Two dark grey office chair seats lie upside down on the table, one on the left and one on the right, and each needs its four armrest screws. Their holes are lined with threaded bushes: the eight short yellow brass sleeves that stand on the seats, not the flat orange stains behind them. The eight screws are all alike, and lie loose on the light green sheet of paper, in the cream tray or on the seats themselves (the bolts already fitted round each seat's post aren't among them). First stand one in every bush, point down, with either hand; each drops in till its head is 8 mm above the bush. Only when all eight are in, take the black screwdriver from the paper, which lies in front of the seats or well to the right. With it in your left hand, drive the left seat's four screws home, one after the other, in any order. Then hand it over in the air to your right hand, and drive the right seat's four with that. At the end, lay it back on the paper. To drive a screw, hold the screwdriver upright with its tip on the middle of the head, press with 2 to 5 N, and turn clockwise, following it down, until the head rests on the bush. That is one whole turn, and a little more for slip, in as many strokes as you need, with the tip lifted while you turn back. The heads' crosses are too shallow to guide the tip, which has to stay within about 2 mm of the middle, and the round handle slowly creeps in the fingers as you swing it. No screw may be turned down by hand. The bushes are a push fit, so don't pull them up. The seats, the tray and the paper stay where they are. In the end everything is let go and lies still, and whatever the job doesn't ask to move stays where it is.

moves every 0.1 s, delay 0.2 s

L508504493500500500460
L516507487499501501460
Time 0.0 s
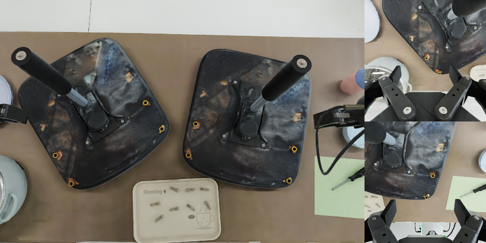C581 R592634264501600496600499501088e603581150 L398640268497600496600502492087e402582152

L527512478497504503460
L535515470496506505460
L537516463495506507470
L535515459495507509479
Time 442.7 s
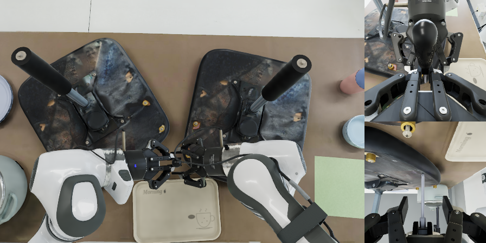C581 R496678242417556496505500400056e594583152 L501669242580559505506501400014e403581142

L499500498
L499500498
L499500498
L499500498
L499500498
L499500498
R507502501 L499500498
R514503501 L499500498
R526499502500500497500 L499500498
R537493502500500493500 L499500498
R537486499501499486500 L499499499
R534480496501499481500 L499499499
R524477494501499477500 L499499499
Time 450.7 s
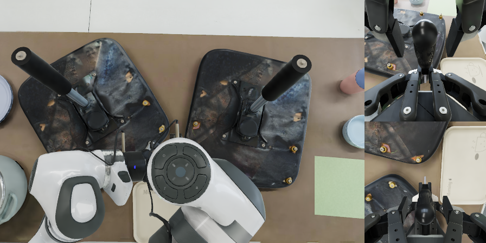C581 R500655242498600500505500400056e587586158 L501669242580559505505501400014e403581142

hold
hold
hold
hold
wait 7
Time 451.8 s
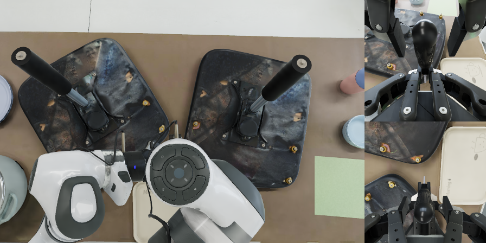C581 R500655241498600500505500400056e587586158 L501669242580559505505501400014e403581142

hold
hold
hold
hold
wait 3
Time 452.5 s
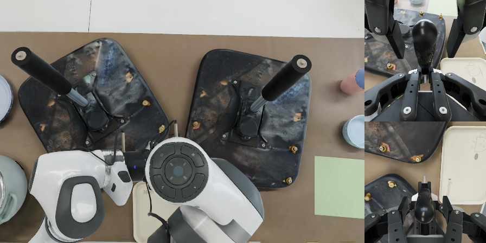C581 R500655242498600500505500400056e587586158 L501669242580559505505501400014e403581142

R500500500500500500460
R501500500500500500460
R501500500500500500460
R501500500500500500460
R500500500500500500474
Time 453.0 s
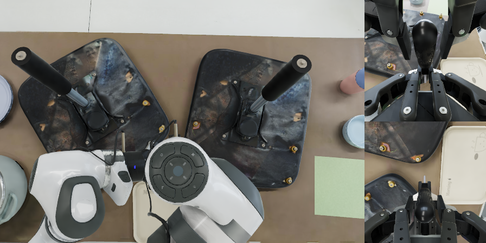C581 R500655242498600500505500400033e587586158 L501669242580559505505501400014e403581142

R500500500500500500474
R500500500500500500474
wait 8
L500500501500500500531
L500500501500500500531
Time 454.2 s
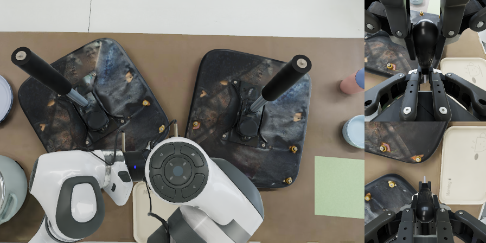C581 R500655242498600500505500400026e587586158 L501669242580559505505501400014e403581142

L500500501500500500531
L500501500499500500521
L500503498499500500509
L500503498
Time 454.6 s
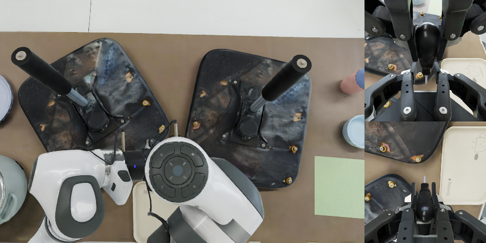C581 R500655242498600500505500400026e587586158 L501668242580559505506502400040e403581142

L500502498
L500501498
L500500498
L500499498
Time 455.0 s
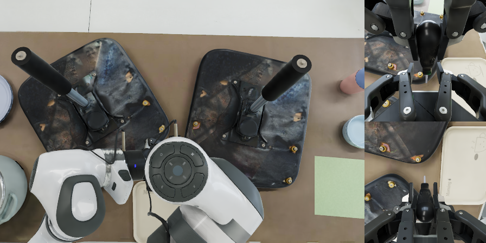C581 R500655242498600500505500400026e587586158 L501669242580560505506501400045e403581142

L500499498
L500499498
L500499498
L500499498
L490494497
L479489497
L465484496
L454480494500500501500
L447478490
L459482487
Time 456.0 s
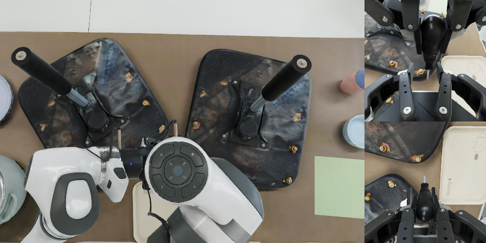C581 R500655242498600500505500400026e587586158 L497668244580560505506500400045e402581141

L459486485500500501500
L457490484
L452491485500501503500
L461492487
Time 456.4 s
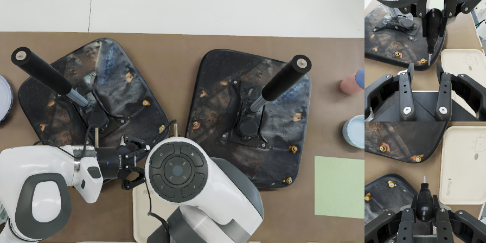C581 R500655242498600500505500400026e587586158 L485664244579562505506500400045e396580136

R500500500500486500490 L460492486500500502500
R500500500501472500490 L458494486500500503500
R500500500501464500490 L455495486500500503500
R500500500501471500490 L462494487
